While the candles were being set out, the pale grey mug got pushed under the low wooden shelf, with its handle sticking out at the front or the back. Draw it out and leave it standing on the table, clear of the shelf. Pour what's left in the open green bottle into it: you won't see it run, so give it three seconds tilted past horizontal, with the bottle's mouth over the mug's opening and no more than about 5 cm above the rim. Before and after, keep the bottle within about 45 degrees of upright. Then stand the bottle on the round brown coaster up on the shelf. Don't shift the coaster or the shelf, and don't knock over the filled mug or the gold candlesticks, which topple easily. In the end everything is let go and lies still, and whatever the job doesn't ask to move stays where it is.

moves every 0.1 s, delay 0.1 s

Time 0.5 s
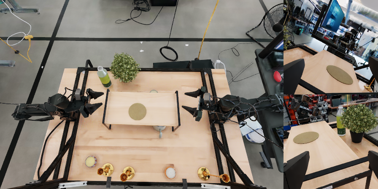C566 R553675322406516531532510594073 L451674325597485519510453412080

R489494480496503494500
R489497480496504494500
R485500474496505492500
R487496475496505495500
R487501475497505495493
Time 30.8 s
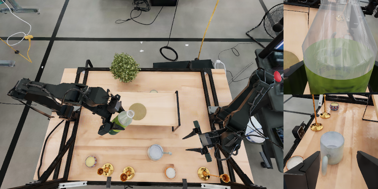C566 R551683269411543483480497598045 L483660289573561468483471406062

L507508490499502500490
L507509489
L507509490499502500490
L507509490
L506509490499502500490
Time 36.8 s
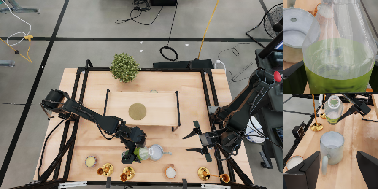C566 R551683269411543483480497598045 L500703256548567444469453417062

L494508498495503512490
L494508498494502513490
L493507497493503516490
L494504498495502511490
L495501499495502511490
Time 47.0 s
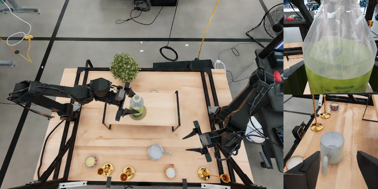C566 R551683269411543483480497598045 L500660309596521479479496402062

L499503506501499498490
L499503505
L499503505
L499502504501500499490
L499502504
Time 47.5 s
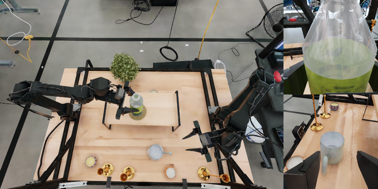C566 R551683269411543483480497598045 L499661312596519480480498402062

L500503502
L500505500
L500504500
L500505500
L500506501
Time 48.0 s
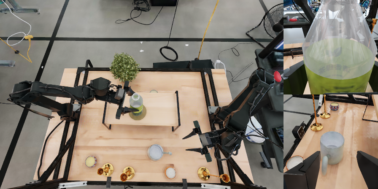C566 R551683269411543483480497598045 L499663313596519480480499402062

L500506500
L500505500
L500505500
L500504500
L501503500
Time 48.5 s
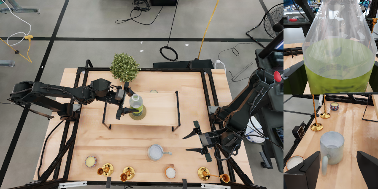C566 R551683269411543483480497598045 L499665313596518480480499402062

L501503500
L500502500
L500502501
L500503500
L500502500
L500502500
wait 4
L500501500500500500518
L500501501500499500518
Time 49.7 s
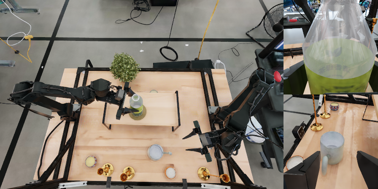C566 R551683269411543483480497598045 L499665313596518480480499402062

L500501500500500500516
L500497500
L501497501
L500497500
hold
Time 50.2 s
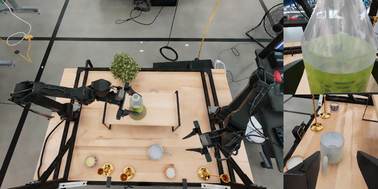C566 R551683269411543483480497598045 L499666313596519480480499402078

L494498501
L488497501
L486498503
L487497503
L486497503
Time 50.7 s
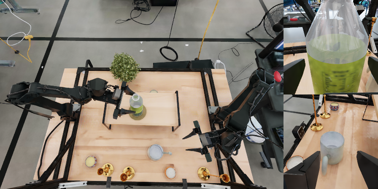C566 R551683269411543483480497598045 L495665314596518481480499402078

L486496502
L486497502
L486497503
L486496503
L487496502
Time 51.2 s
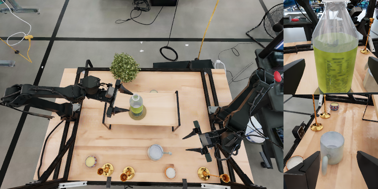C566 R551683269411543483480497598045 L488662315596518481480499402078

L488495501
L489496502
L490497502
L491498502
L493497502
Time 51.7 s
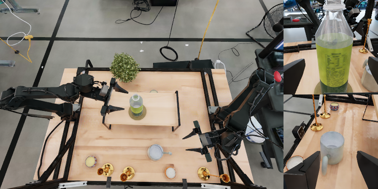C566 R551683269411543483480497598045 L483660316596518480480499402078

L493497502
L494497501
L494497500
L495498501
L496499501
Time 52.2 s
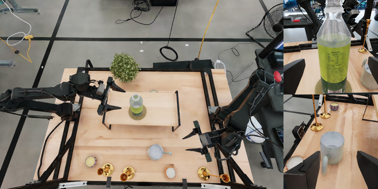C566 R551683269411543483480497598045 L480659316596518480480498402078

L496498501
L496498501
L496498501
L496498501
L496497501
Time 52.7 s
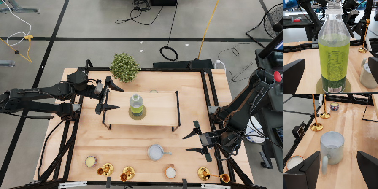C566 R551683269411543483480497598045 L478658317596518480480498402078

L496497501
L495498500
L495497500
L496498501
L498499501
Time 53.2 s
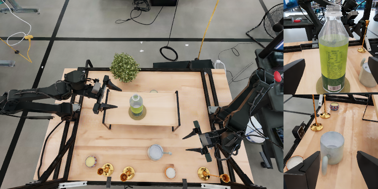C566 R551683269411543483480497598045 L476657317596518480480498402078

hold
hold
hold
hold
hold
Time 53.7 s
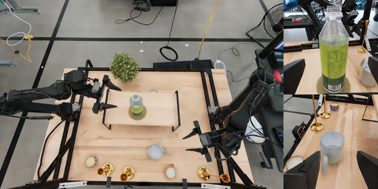C566 R551683269411543483480497598045 L475656317596518480480498402078

hold
hold
hold
hold
hold
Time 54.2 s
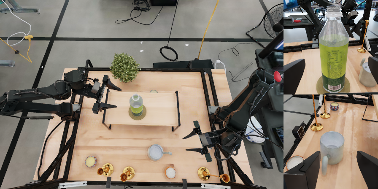C566 R551683269411543483480497598045 L475656317596518480480498402078

hold
hold
hold
hold
hold
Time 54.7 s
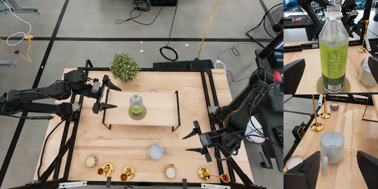C566 R551683269411543483480497598045 L475656317596518480480498402078

done
